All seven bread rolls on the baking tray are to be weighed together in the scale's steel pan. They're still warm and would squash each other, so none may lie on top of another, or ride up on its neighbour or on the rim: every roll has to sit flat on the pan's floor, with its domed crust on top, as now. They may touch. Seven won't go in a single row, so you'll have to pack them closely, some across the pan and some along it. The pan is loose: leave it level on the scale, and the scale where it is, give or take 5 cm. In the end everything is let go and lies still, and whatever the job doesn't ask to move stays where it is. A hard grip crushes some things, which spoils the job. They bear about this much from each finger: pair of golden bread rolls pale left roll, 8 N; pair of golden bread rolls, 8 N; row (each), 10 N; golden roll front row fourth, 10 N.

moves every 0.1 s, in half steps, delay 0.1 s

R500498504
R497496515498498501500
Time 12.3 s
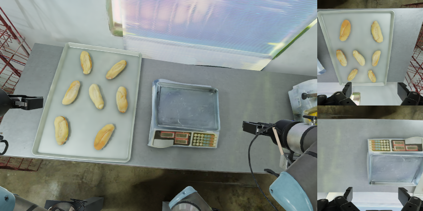C565 R602636302502589545400500504088 L422633316503587549400499508087

R492492536496496505500
R485486562492492506500
R474484590488488508500
R461486621485486510500
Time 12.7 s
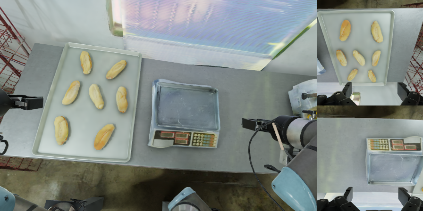C565 R601635307499590543400498502088 L422633316503587549400499508087

R441494652481482512500
R416506683479480511500
R383524709476478510500
R344548729472476508500
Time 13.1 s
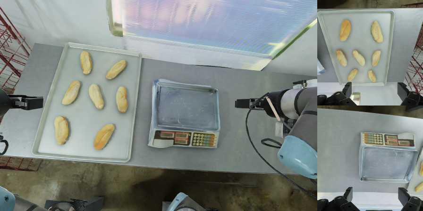C565 R594635325492593536400493495088 L422633316503587549400499508087

R366546681479480504500
R330568689479480502500
R288594690478478500500
R323580650482484500500
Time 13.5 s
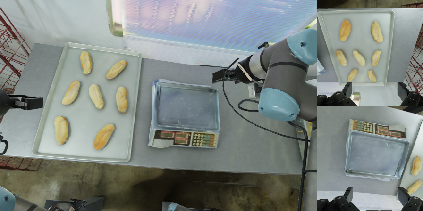C565 R576641349487596525401490487088 L422633316503587549400499508087

R274608655480482497500
R324584609485486497500
R271616614484484495500
R321592581487488496500
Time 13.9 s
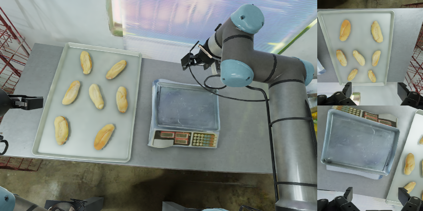C565 R552653366486598517402489481088 L422633316503587549400499508087

R260626584485484492500
R312600559488488495500
R253636553486484491500
R307608536492488493500
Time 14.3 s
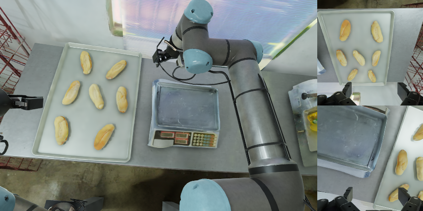C565 R527666375488599510403490476088 L422633316503587549400499508087

R252642525490486489500
R309612513494488492500
R260644498490486489500
R317612493494490492500
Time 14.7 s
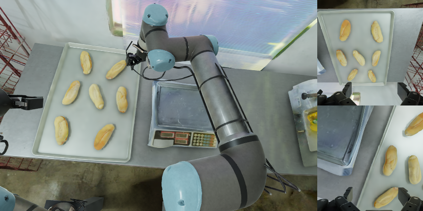C565 R500681378491599506405493471088 L422633316503587549400499508087

R278640475493488490500
R331608477495490491500
R302632460495488491500
R291644444494488489500
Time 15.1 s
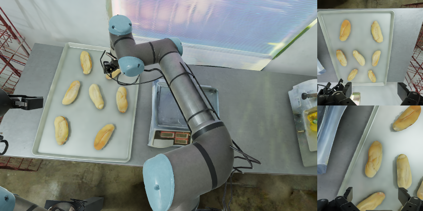C565 R477696376495600502406496467088 L422633316503587549400499508087

R331616452495490491500
R335618441495490491500
R358604443498492492500
R387586450499494494500
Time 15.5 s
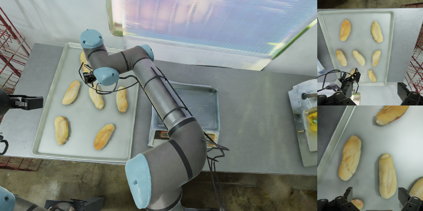C565 R455711370498600500407498463088 L422633316503587549400499508087

R421560464500496496500
R451538478
R474520489
R487510496
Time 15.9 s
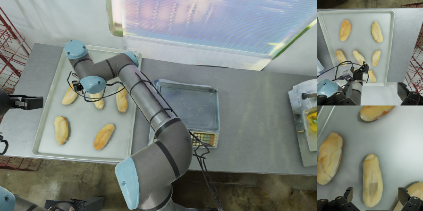C565 R446717365500600500408500461088 L422633316503587549400499508087

R493506499
R496504500
hold
hold
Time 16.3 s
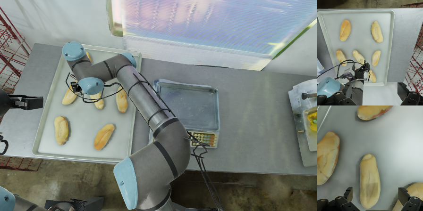C565 R445718365500600500408500461088 L422633316503587549400499508087

hold
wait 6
R505508502500500500487
R511516503500498500487
R513528504500498500487
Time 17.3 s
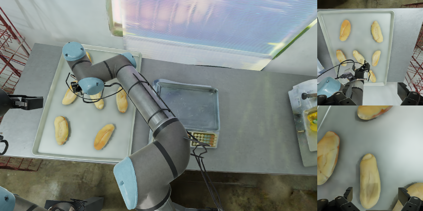C565 R446719365500600500408500461088 L422633316503587549400499508087

R513534504
R509530504
R506532503
R505534502
